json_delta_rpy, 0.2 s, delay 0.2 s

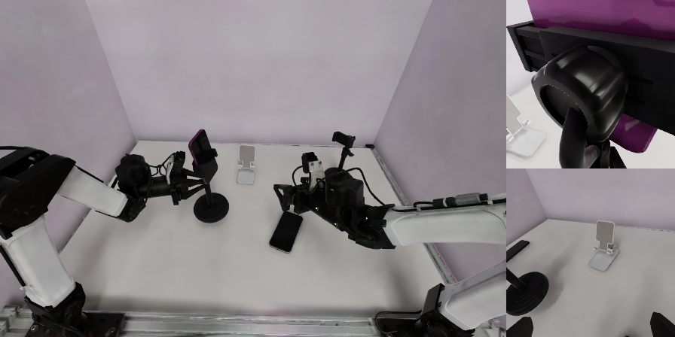R 309 -103 199, 81 52 -26, 49 -85 -19, 94. L 331 142 184, 25 -97 -4, -97 -25 -4, 19. Camera -171 3 672, 75 0 -66, 1 -100 2

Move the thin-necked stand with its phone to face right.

{"right": {"position": {"x": 3.5, "y": -7.2, "z": -8.8}, "rotation": {"roll": -1.6, "pitch": 5.3, "yaw": -2.6}, "grip": 1.00}, "left": {"position": {"x": 1.9, "y": 24.6, "z": -0.7}, "rotation": {"roll": -0.1, "pitch": 0.0, "yaw": 3.7}, "grip": 0.00}}
